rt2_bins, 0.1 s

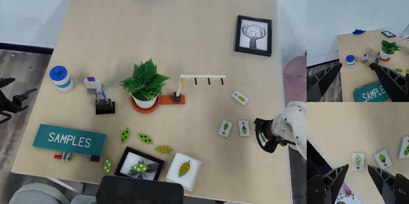R 394 -403 43, 16 -7 -98, 43 90 0, 50. L 356 415 285, 77 -29 -57, -34 -94 1, 80. Camera 20 -25 988, 43 6 -90, 13 -99 0

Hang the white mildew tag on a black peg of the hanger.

0 128 129 123 128 128 128 95 128 128 128 128 128 128 0
